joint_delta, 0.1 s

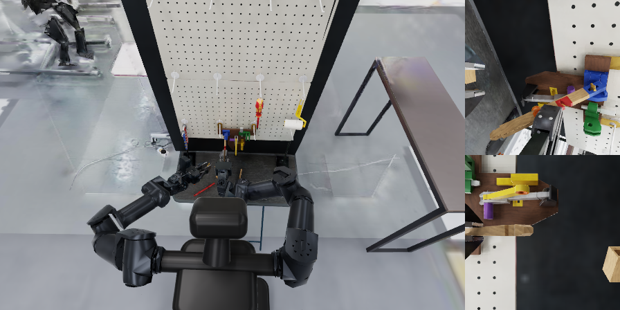R joints -71 -15 118 -85 102 32 77, 572 10 299, 99 -1 -11, 0 100 -1, 8. L joints -28 48 -55 -97 57 7 -3, 534 105 229, 69 -66 -31, -65 -75 13, 23. Camera -149 -43 1369, 55 1 -83, 3 -100 1

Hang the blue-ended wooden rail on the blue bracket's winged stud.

R539518492559542519495494 L500500500500500500500499
